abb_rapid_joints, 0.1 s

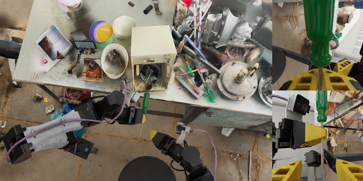R joints 50 50 30 2 -20 70, 160 -30 220, 31 90 -29, 14 -35 -93, 44. L joints -40 64 44 -18 30 -66, 197 39 193, 21 -82 -53, 9 -53 84, 5. Camera 29 -7 1267, 24 10 -97, 40 -92 0
T_ROB_R: MoveAbsJ [49.9,49.6,30.1,1.6,-20.0,69.6], vmax, fine, tool0;
T_ROB_R: g_MoveTo 43.6;
T_ROB_L: MoveAbsJ [-39.8,63.6,44.1,-18.4,29.6,-66.5], vmax, fine, tool0;
T_ROB_L: g_MoveTo 5.1;

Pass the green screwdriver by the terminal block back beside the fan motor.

T_ROB_R: g_MoveTo 43.7;
T_ROB_L: MoveAbsJ [-39.8,62.9,44.7,-17.5,29.5,-66.4], vmax, fine, tool0;
T_ROB_L: g_MoveTo 0.0;
